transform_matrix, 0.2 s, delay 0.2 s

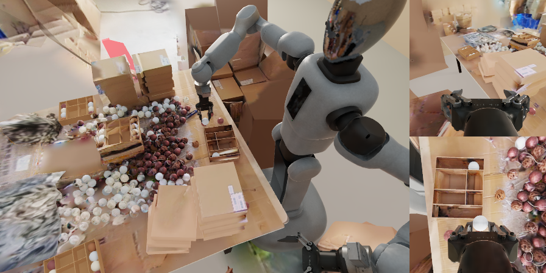R 377 -303 97, -1 20 -98, 100 1 0, 37. L 297 462 334, 75 -29 -59, -37 -93 -2, 102. Camera 528 584 1138, -10 -60 -80, -99 17 -1
right matrix: -0.010 1.000 -0.007 0.377 0.980 0.011 0.198 -0.303 0.198 -0.005 -0.980 0.097; gripper: 0.037
left matrix: 0.544 -0.373 0.752 0.297 -0.234 -0.928 -0.292 0.462 0.806 -0.017 -0.592 0.334; gripper: 0.102

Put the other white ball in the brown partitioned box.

right matrix: 0.022 1.000 0.008 0.349 0.982 -0.023 0.189 -0.300 0.189 0.004 -0.982 0.098; gripper: 0.030
